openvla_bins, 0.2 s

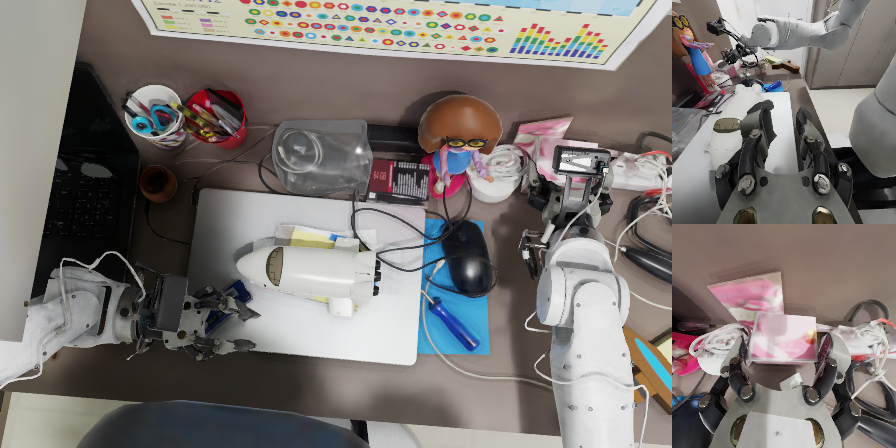R 352 -89 998, 14 -77 62, 99 10 -10, 102. L -116 144 886, 99 12 -2, -12 96 -23, 29. Camera 1029, 0 -24 -97

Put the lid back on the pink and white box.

128 128 129 128 128 128 255 128 128 128 128 128 128 65
